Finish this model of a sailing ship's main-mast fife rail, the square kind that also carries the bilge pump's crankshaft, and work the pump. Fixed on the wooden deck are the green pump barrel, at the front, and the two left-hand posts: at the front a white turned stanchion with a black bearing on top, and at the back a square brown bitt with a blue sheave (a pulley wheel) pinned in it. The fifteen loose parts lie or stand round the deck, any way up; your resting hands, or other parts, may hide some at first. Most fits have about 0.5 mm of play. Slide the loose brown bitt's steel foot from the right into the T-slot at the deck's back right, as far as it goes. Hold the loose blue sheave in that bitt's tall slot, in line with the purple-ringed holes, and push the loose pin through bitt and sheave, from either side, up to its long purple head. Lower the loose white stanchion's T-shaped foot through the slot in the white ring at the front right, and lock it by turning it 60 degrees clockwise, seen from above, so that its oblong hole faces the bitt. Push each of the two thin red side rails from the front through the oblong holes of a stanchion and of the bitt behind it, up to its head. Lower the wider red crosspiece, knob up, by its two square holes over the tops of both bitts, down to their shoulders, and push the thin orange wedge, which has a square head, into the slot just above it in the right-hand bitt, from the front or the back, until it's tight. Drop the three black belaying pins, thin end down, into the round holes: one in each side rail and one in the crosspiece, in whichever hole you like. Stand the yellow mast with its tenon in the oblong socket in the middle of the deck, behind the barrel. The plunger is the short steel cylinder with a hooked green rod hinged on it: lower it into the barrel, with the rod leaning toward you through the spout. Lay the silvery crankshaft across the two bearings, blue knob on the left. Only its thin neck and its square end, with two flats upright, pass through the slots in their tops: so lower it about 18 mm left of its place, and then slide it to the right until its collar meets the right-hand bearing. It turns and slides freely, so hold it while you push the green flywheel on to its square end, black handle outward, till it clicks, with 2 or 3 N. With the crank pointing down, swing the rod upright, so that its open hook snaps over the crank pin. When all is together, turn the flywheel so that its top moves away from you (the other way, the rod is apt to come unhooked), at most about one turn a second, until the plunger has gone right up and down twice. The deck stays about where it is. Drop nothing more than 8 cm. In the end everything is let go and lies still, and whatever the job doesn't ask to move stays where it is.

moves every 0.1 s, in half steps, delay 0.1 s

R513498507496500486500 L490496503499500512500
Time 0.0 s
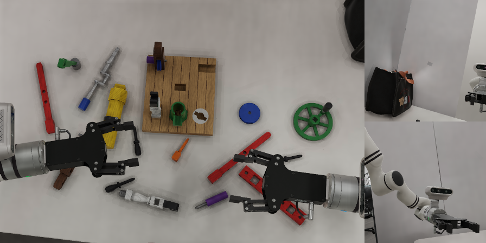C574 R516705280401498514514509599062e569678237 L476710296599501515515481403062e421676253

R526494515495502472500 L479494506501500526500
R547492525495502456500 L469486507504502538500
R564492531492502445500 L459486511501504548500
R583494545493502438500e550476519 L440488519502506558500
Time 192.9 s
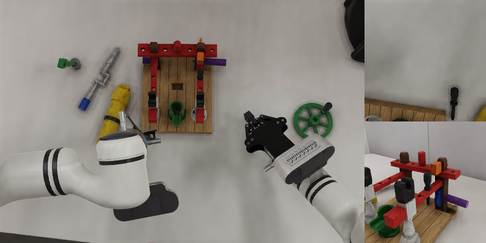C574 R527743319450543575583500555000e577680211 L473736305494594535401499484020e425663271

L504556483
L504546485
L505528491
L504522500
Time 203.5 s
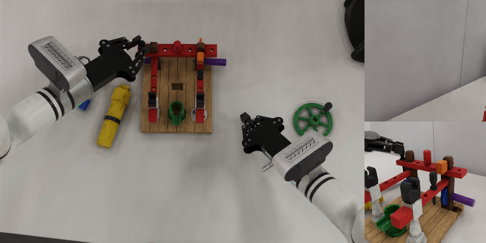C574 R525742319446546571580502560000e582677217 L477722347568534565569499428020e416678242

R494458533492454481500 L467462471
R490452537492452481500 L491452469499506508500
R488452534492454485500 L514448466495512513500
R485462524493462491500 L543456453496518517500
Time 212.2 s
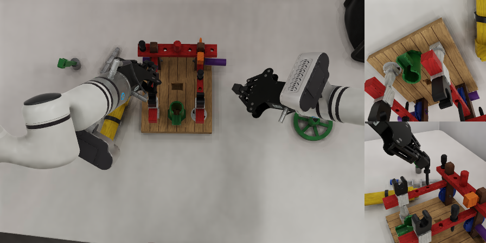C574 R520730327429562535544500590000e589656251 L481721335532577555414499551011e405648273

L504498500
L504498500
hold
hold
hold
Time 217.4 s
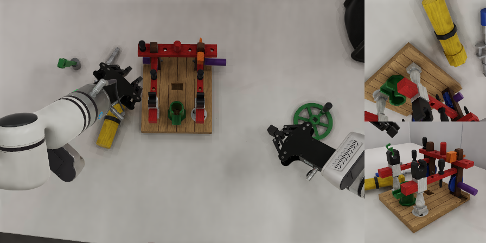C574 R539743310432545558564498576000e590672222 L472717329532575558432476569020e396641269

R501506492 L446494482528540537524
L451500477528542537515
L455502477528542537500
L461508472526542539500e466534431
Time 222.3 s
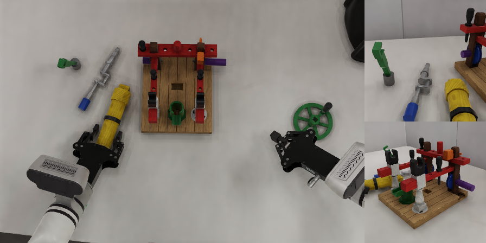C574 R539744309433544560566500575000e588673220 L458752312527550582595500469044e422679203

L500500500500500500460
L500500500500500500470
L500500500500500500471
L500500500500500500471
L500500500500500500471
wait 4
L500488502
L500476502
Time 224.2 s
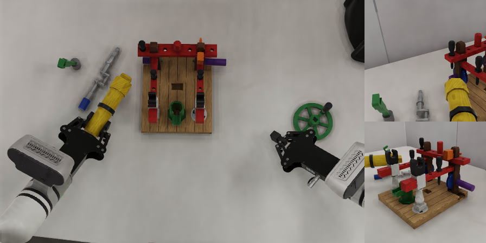C574 R539744309433544560566500575000e588673220 L456735314538552577586512450030e404671205

L491450511509532523490
L492438515511540529490
L494430523516546534490
L498432522519548540490
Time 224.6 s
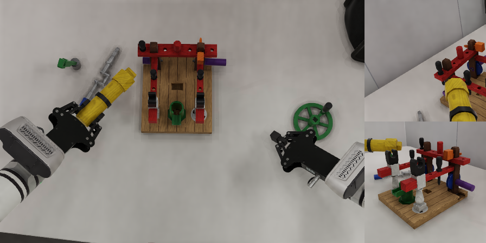C574 R539744309433544560566500575000e588673220 L455724316547554570568529432030e389660216

L507436525523546544490
L513442527525546544490
L521450528523544544490e480414597
L524452532525542546490e495416597
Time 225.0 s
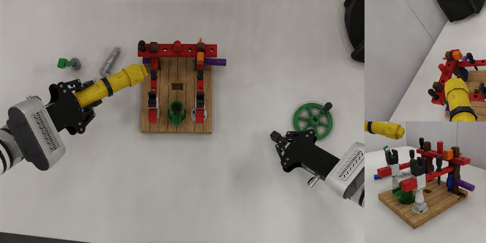C574 R539744309433544560566500575000e588673220 L457712320552559562530555422030e379643235

L530454533527544547490
L532460533525542546490
L538464532525542546490
L542466532525542546490
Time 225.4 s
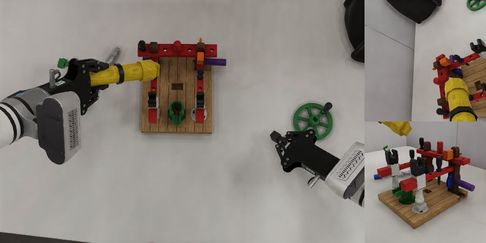C574 R539744309433544560566500575000e588673220 L463705326549566556485570431030e382627254

L544472531523542546490
L546478531521542546490
L547488529519540546490
L553494526519538548490
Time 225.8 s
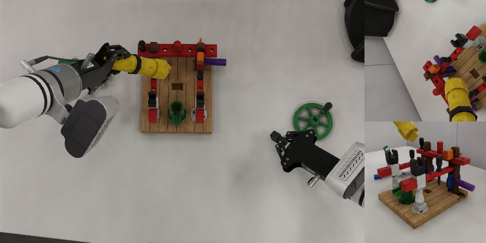C574 R539744309433544560566500575000e588673220 L471702331542574553442566452030e394615270

L559506522515538549490
L562516517514538551490
L562530513510534553490e621512553
L565544507506534554490e630534544
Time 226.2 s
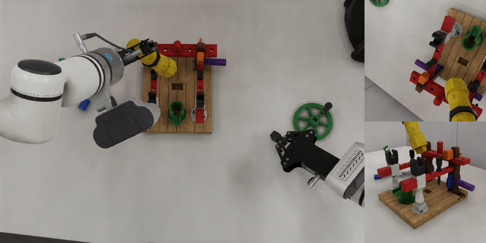C574 R539744309433544560566500575000e588673220 L480705336526581552412542479030e415609283

L558558498500528550490
L554560494497524549490
L546552493498518534490e597556503
L533548490498512522490e558566498
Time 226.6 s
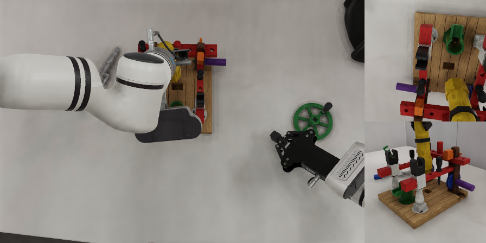C574 R539744309433544560566500575000e588673220 L491715338505586550400508498030e440616289

L507550493499504512490
L501548494
L500528496
L500508498e494522499
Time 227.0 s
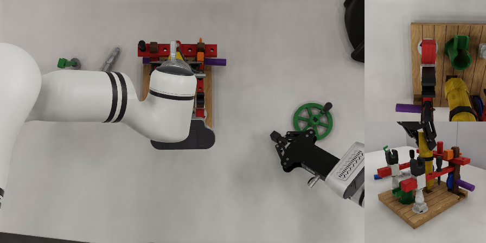C574 R539744309433544560566500575000e588673220 L493724337500587550400500501030e447625288

Le492516499
L496504500
hold
hold
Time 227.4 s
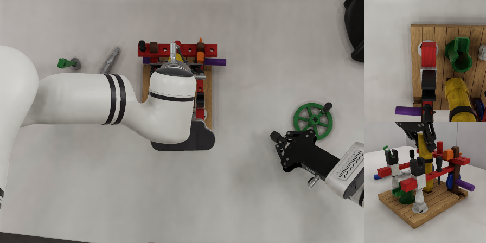C574 R539744309433544560566500575000e588673220 L493725337501587550400500501030e446627288

hold
hold
hold
hold
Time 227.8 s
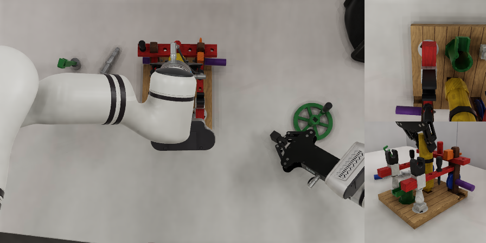C574 R539744309433544560566500575000e588673220 L493725337501587550400500501030e446627288

hold
L500504498
L500508498
L500510498
L500510500e492528497
L500508500e492526497
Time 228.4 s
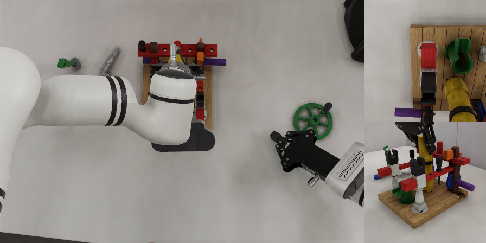C574 R539744309433544560566500575000e588673220 L493726337501587550400500501030e446629288

L496508498
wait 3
L500504498
L500508498
L500512500
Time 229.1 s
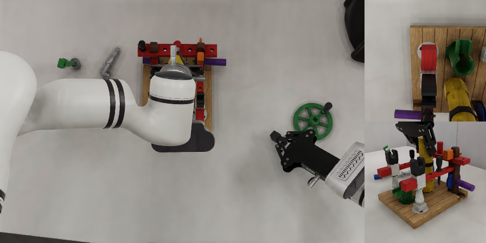C574 R539744309433544560566500575000e588673220 L493727337501587550400500501030e445632288

L500512500
L500506500e498518496
Le496514498
hold
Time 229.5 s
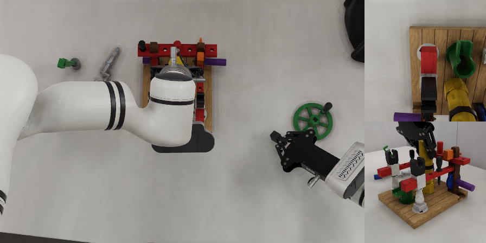C574 R539744309433544560566500575000e588673220 L493728337501587550400500501030e445634287

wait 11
L500500500
L500500498500500500514
L500500498500500500510
L500500500500500500508
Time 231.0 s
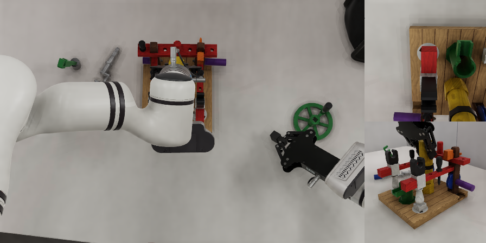C574 R539744309433544560566500575000e588673220 L493728337500587550400500501034e445634287

hold
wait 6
R487508477498502498500 L499486492
R477518456496506498500 L498474484
R465528433491512495500 L496456480500496500500
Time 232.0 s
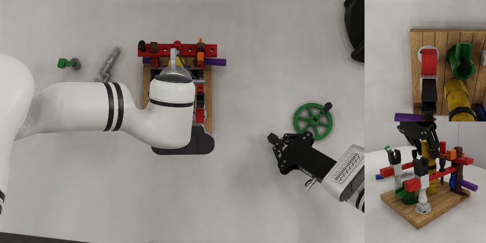C574 R537745306433544560567500574000e588674216 L493727336501587550400500502039e444633288

R451530425489516491500 L493446477500494498500
R446516444491518489500 L487452487499482490500
R450506469489520489500 L476464501496468482500
R462490500493518489500 L464470506495456476500
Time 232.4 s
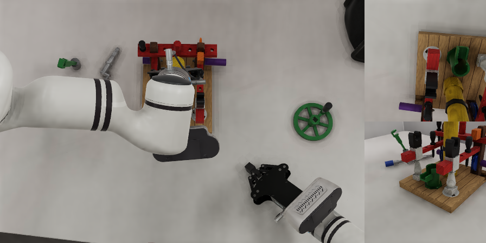C574 R525749293442552563574503567000e587674203 L492718332501587549401506492039e441628289

R476484517495516489500 L456470503493448471500
R486474538499512490500 L450474503493444471483
R493472547499508490500e531466619 L444478506493444473483
R493472549497508492500e511472599 L442484504491446473489
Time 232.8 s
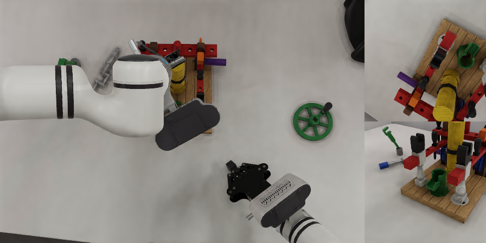C574 R518746295451559565581502559000e595668216 L485711332503589545414526455028e431626288

R489470547497508494500 L438488505491444473500
R495484527 L436494503491444475500e440518482
R499494510 L436496501491444475500e441520480
L430502502489442475500
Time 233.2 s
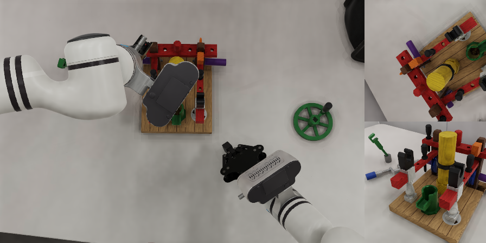C574 R516742303456561566583500555000e595665230 L474709333505591541446537424022e419628286

Re500506484 L430502502489442475500
Re500508482 L432504501489442475500
R500502496 L434504501489442477500
L434506501489442477500
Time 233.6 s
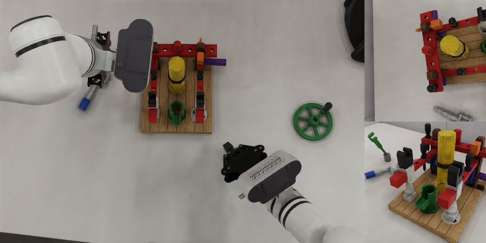C574 R517742303456561566583500555000e595666228 L461708333506593536491537407022e408630281

L434508499489442477500
L434512499490440479500
L438514501490442479500
L448516500490446481500
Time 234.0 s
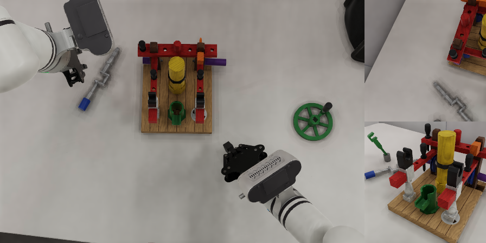C574 R517742303456561566583500555000e595666228 L449710333508594532536527411022e400632276

L452518499488450483500
Re498506486 L456524499488448483500
Re498506484 L454530499488442481500e490530481
L461534496488444483500e494534483
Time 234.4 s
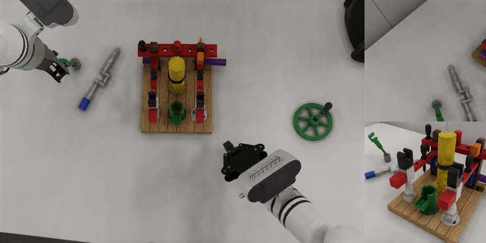C574 R517742303456561566583500555000e595666227 L440713334509595528571514431022e397635272

L463538494488446485500
L475530497491460487500
L482524498493472491500
L494512499498486496500
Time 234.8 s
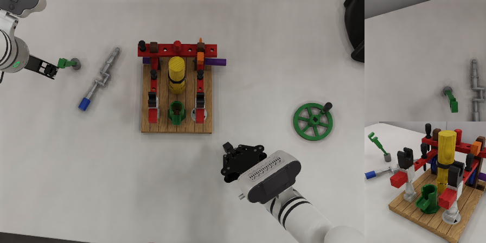C574 R517742303456561566583500555000e595667226 L433719334510596525591501459022e396640270

L498506498
hold
hold
hold
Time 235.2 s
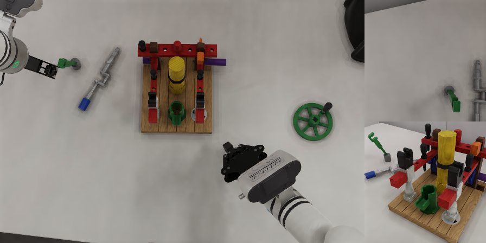C574 R517742303456561566583500555000e595667226 L433720334510596525593500462022e397641270

L506522515
L513542531
L522546536
L521538530
L517532524
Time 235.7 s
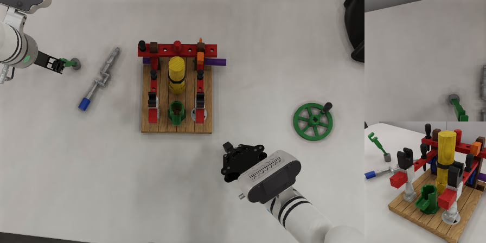C574 R517742303456561566583500555000e595667226 L435728339509597524593500463022e402644273

L512520515498500498500
L509518507
L507518505
L504520504
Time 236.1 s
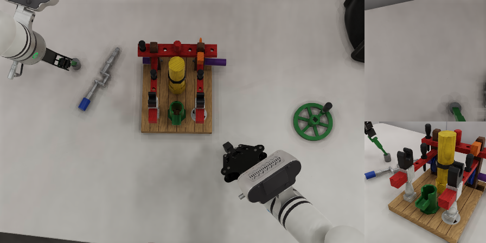C574 R517742303456561566583500555000e595667226 L436733342510597524593499463022e407646275

L502516504
L502512504
L502506504
L502508502
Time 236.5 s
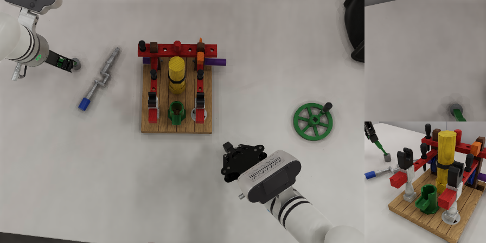C574 R517742303456561566583500555000e595667226 L437736343510597523593499463022e408648275

L502510502
L500512502
L500510502
L502504502
